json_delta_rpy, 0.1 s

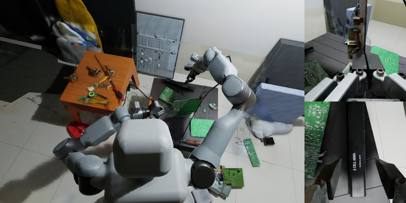R 647 -292 84, 15 31 -94, 90 -43 0, 49. L 378 -158 173, 22 -96 -18, -97 -24 9, 2. Camera -111 -11 1100, 50 -3 -86, -4 -100 1

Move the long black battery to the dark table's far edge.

{"right": {"position": {"x": 0.3, "y": 0.3, "z": 0.1}, "grip": 0.47}, "left": {"position": {"x": -0.6, "y": 0.0, "z": -0.3}, "rotation": {"roll": -1.3, "pitch": 6.5, "yaw": 1.1}, "grip": 0.00}}
